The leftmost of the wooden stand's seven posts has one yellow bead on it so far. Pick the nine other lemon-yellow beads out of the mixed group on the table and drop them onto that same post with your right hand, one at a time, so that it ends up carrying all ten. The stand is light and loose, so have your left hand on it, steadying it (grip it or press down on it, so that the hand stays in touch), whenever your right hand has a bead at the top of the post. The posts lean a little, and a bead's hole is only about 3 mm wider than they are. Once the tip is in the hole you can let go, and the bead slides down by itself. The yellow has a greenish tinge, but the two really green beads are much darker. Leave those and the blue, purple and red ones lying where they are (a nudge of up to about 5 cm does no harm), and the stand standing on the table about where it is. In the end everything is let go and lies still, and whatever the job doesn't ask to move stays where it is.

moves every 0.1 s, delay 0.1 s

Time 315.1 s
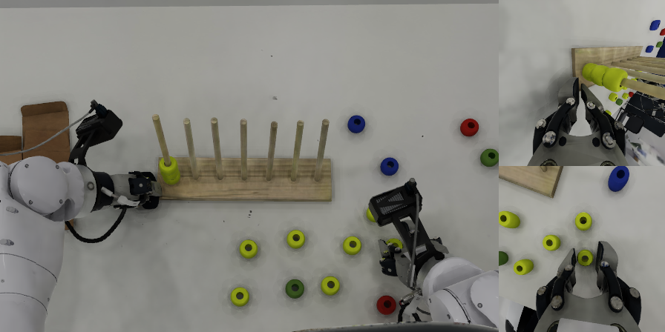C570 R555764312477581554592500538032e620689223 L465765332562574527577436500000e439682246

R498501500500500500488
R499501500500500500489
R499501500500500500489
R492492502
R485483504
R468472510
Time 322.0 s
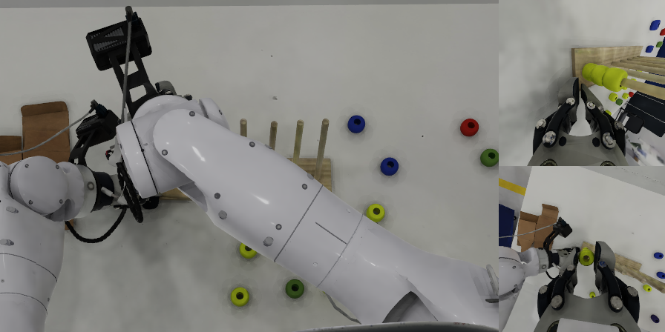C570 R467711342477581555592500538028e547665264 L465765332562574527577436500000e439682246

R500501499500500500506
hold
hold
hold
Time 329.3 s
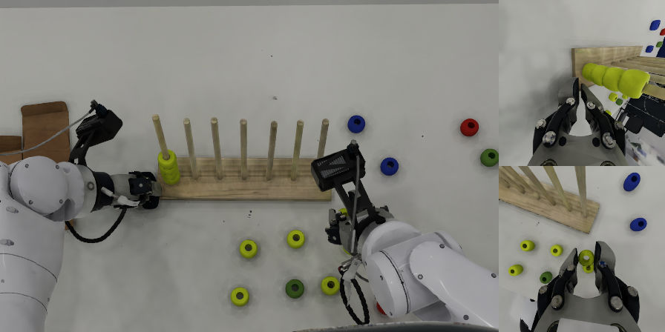C570 R531750320478581554593500538028e607692237 L465765332562574527577436500000e439682246

R448461502
R448461505e462501524
R448462507e458499523
R448463509
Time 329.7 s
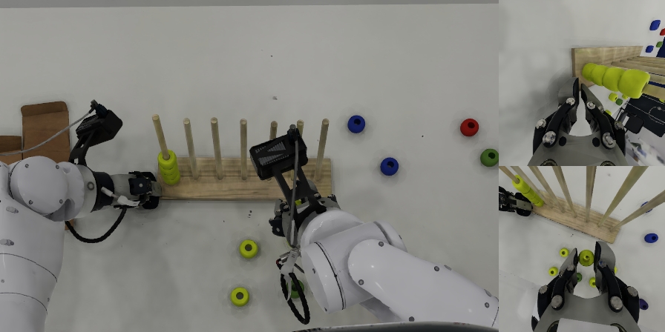C570 R511736319478581554592500538028e594691246 L465765332562574527577436500000e439682246

R449463511
R450463513
R451463515
R457467517
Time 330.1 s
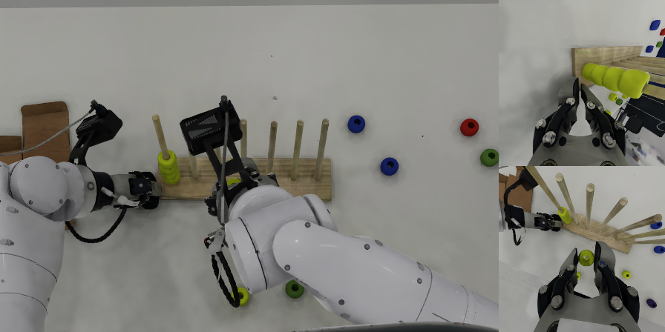C570 R491722322477581554592501539028e576687255 L465765332562574527577436500000e439682246

R462472517e458482512
R470478517e463484508
R475483515
R484488513
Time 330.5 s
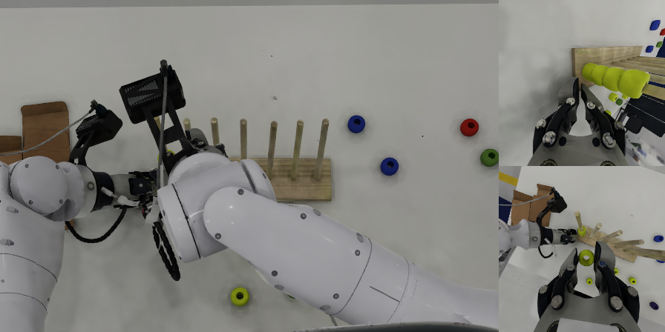C570 R476712327477581554592500539028e560680260 L465765332562574527577436500000e439682246

R489492513
R492494514
R494495514
R495496509
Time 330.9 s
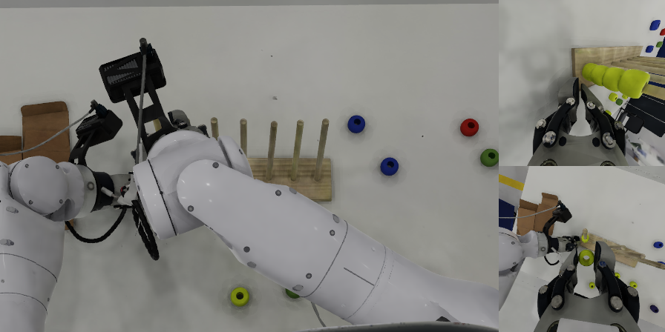C570 R471710332477581554592500539028e554675261 L465765332562574527577436500000e439682246

R497497508
R498498508
R499498509
R499498507e499491505
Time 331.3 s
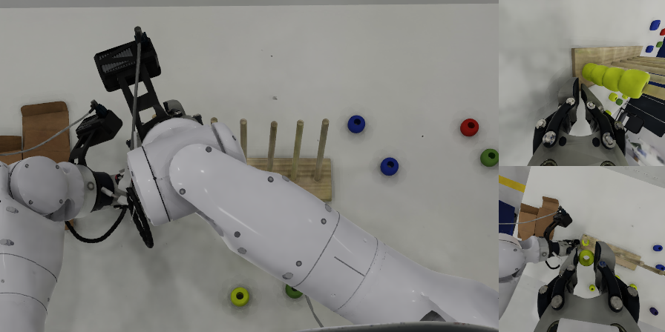C570 R470709335477581554592500539028e551673261 L465765332562574527577436500000e439682246

R497496506e498490506
R498495508
R498496505
R499497502
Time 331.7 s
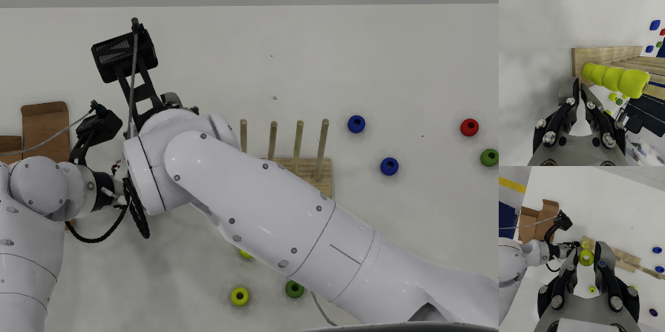C570 R469709337477581554592500539028e550670263 L465765332562574527577436500000e439682246

R500498501
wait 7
R499500506
R497499511
R497500507
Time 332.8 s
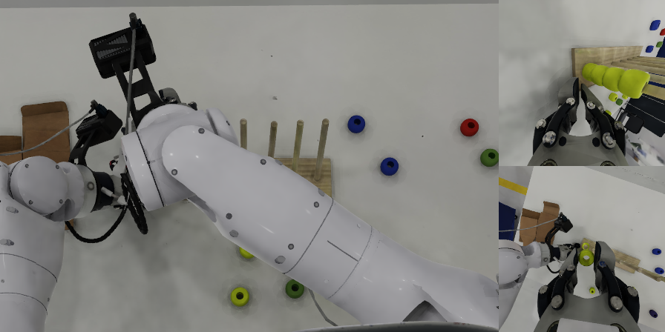C570 R468708339477581555592500538028e549669263 L465765332562574527577436500000e439682246

R497500506
R497501506
R498500505
R498502502
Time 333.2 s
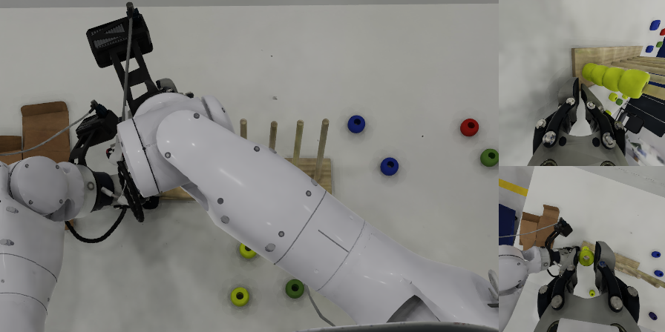C570 R467708342477581555592500538028e546667263 L465765332562574527577436500000e439682246

R499504501e501495503
R499504500e502496503
R503503502
R502503501
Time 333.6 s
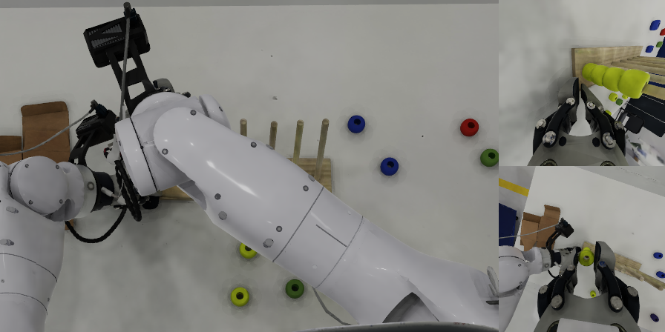C570 R466709342477581554592501539028e546666263 L465765332562574527577436500000e439682246

R502504500
R501504500
R501504500
R501504499
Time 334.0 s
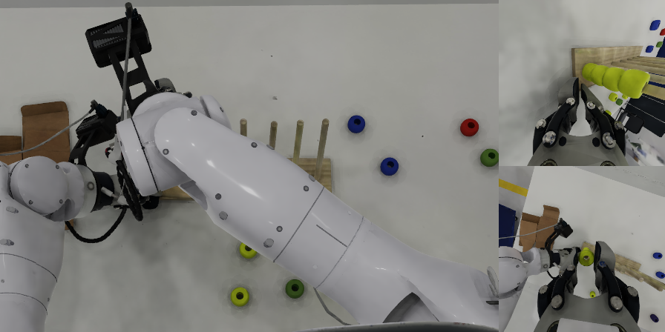C570 R467709342477580555592500538028e546666263 L465765332562574527577436500000e439682246

R500504499
R500505499
R500506499e501497502
R499505499e501496502
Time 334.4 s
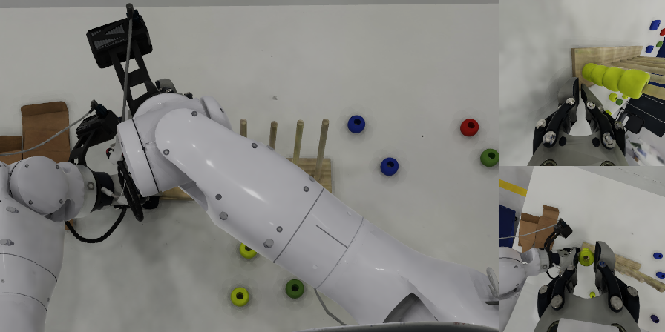C570 R466710342477581554592501538028e546666263 L465765332562574527577436500000e439682246

R502502502
hold
hold
hold
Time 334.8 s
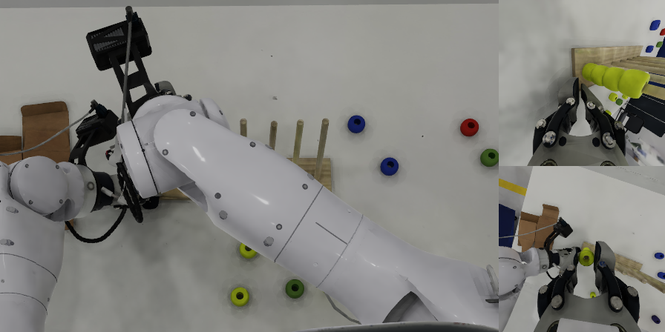C570 R467711342477581555592500538028e547665264 L465765332562574527577436500000e439682246

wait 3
R500500500500500500514
R500500500500500500506
hold
hold
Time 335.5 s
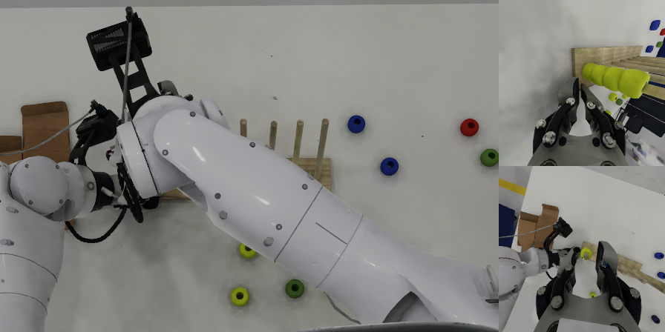C570 R467711342477581555592500538035e547665264 L465765332562574527577436500000e439682246

hold
hold
hold
R500497500
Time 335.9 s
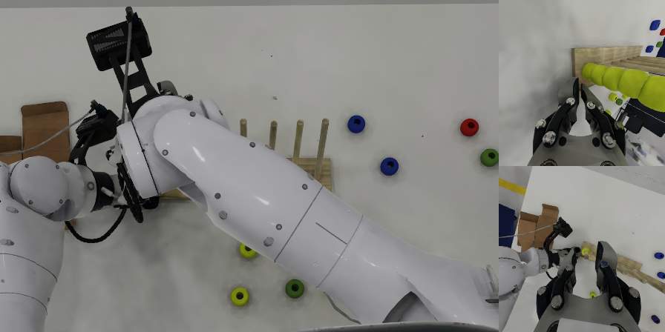C570 R467711342477581555592500538034e547665264 L465765332562574527577436500000e439682246

R500494500
R507490492
R514489485
R520495481500499500508
R523501477500499500508
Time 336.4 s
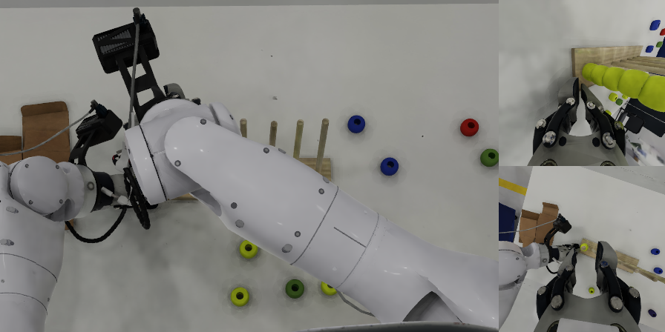C570 R470707338477581554592501538035e553667265 L465765332562574527577436500000e439682246

R526507478500500500506
R525510478
R526514480
R526517482
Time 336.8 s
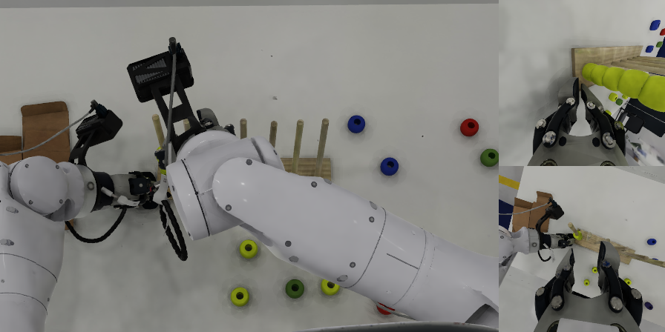C570 R480709330477581554592501538041e567673265 L465765332562574527577436500000e439682246

R526520484
R526521485
R526522486
R526522488e521521481
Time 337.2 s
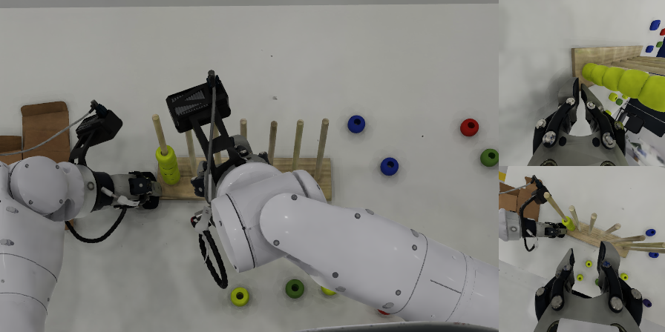C570 R491717325477581554592501539041e578679262 L465765332562574527577436500000e439682246

R525523489e519521478
R525524488
R526524490
R526524491
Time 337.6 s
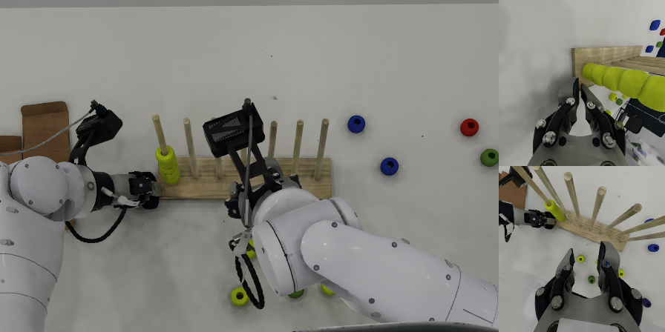C570 R501726321477581554592500539041e587686255 L465765332562574527577436500000e439682246

R526524491
R526524492e516515475
R526523492e514515474
R526524491
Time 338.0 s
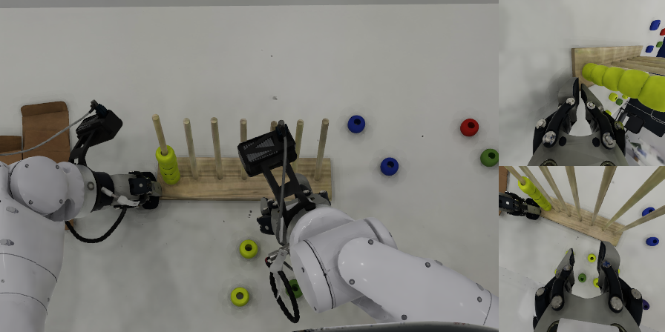C570 R511735319477581554592500539041e595691247 L465765332562574527577436500000e439682246

R527523493
R527523493
R527523492
R528523492
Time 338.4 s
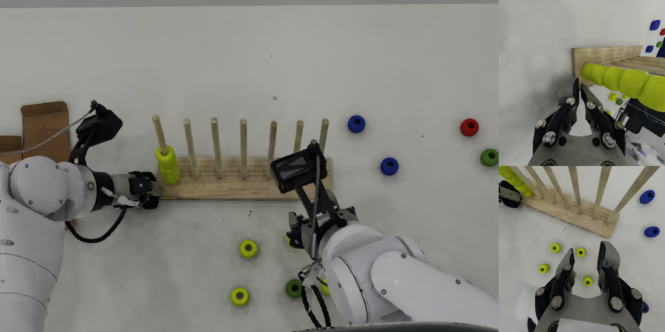C570 R521744316476580554592501539041e602693239 L465765332562574527577436500000e439682246

R527522492
R524519493
R517514495
R514511496
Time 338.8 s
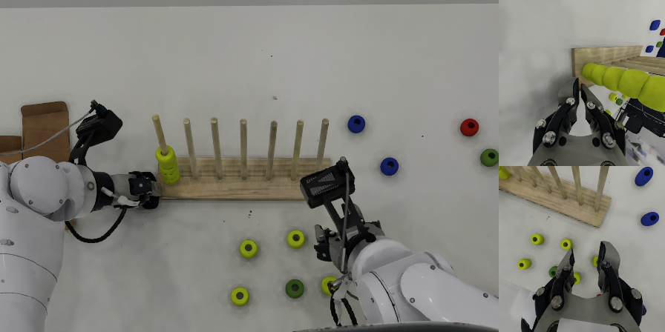C570 R530752314476581554592501539041e608693233 L465765332562574527577436500000e439682246

R513509497
R512509497
R508506498
R507505498
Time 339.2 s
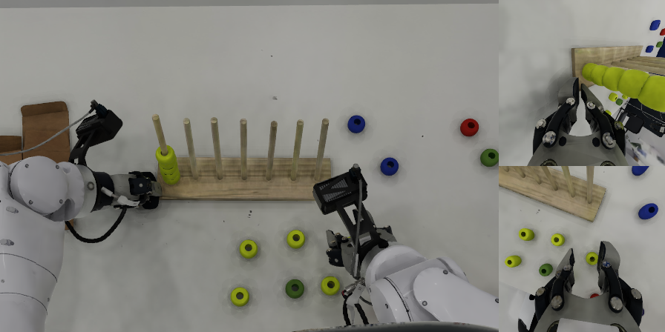C570 R535755313477581554592501539041e611693230 L465765332562574527577436500000e439682246

R507505498
R508506498
R506504498
R505504499
